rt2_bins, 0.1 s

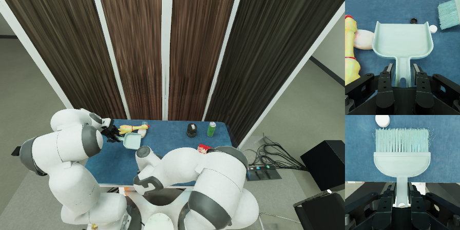R 221 73 101, -1 0 -100, 3 -100 0, 19. L 466 318 149, 3 -55 -84, -100 -4 -1, 32. Camera -111 -57 1082, 66 -1 -75, 3 -100 3

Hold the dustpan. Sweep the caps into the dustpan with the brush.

0 127 129 128 128 129 128 255 128 141 124 130 128 129 255
